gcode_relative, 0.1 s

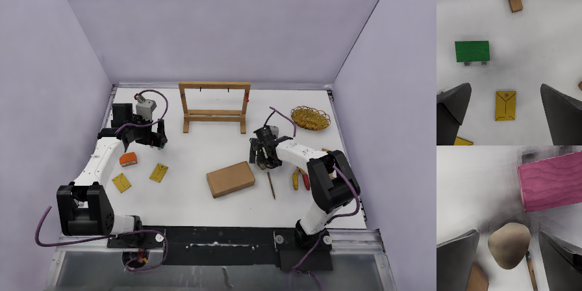R 318 -185 27, 42 -5 -91, -11 -99 1, 74. L 353 258 156, 61 -34 -72, -32 -93 17, 91. Camera -149 10 974, 50 0 -87, 1 -100 1

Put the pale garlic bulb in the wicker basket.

T1 G91 G1 X0.6 Y0.0 Z-0.2 A0.0 B-0.1 C0.0 S74.4
